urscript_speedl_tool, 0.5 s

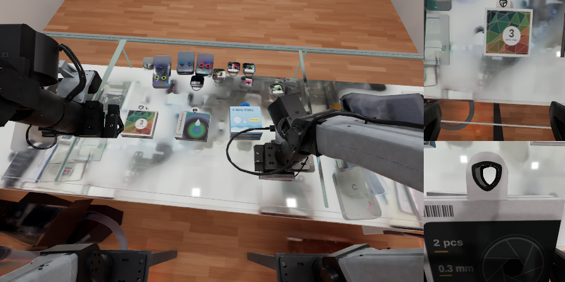R 180 541 204, 2 99 13, 100 -2 -3, 98. L -257 396 240, 1 93 36, 100 0 -2, 98. Camera 559, 0 89 46, 100 0 0

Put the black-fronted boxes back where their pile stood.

speedl(in_tool([0.005, -0.001, -0.006, 0.00, 0.02, -0.02]), a=5) # right
rq_move(23) # right
speedl(in_tool([0.000, 0.000, 0.000, 0.00, 0.00, 0.00]), a=5) # left
rq_move(0) # left
